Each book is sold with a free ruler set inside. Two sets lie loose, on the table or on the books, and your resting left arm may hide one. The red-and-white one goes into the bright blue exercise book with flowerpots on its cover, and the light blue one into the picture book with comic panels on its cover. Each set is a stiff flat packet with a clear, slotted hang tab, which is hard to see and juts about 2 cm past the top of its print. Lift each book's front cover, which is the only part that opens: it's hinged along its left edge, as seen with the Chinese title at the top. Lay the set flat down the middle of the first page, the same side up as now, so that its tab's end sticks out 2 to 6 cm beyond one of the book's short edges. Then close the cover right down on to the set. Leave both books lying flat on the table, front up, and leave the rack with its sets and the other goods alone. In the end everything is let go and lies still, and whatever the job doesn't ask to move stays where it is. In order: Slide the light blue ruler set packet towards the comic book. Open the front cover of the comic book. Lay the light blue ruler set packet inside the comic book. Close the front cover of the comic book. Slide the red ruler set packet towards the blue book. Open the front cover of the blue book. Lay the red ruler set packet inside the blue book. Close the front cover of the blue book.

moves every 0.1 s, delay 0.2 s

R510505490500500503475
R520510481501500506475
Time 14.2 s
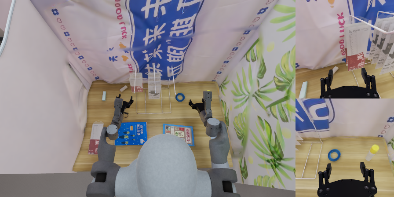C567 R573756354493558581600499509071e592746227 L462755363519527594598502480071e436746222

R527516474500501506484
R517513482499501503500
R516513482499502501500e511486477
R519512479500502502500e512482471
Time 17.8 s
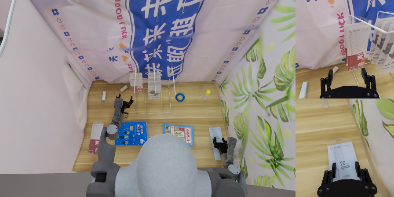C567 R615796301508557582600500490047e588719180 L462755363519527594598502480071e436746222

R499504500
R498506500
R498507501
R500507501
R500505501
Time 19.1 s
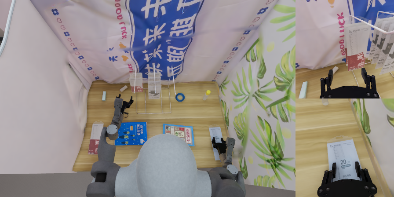C567 R615800302508556582600500490047e588720182 L462755363519527594598502480071e436746222

hold
hold
hold
R495501510500497500500
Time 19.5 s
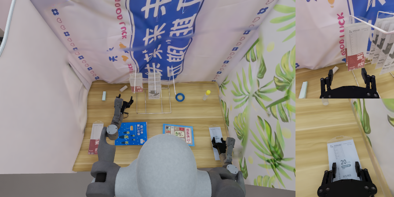C567 R615799302508557582600500490047e588720182 L462755363519527594598502480071e436746222

R490501521500494500500
R486501527500492500500
R485502527500491500500
R491502516500495500500
R493501514500496500500
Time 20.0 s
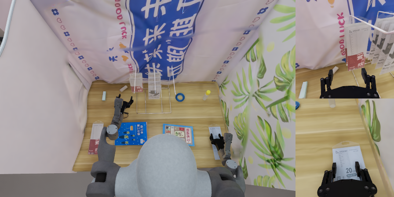C567 R611799310501557582600500499047e592723186 L462755363519527594598502480071e436746222

R492503515500495500500
R491504516500495500500
R495504509499497500500
R495505506499497500500
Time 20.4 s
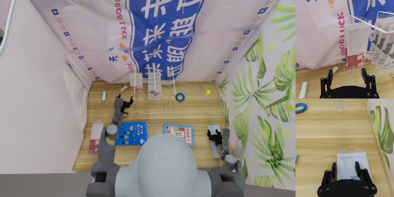C567 R608799316496556583600500505047e595726190 L462755363519527594598502480071e436746222

R495506506
R494506506499498500500
R495505505498497500500
R495505504498497500500
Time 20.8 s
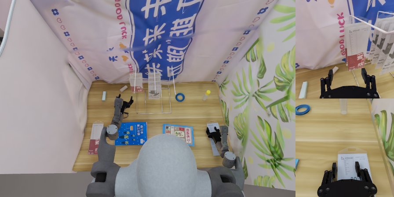C567 R606800320493555583600499509047e597728194 L462755363519527594598502480071e436746222

R495504504
R495504504499498501500
R497504502
R499504499
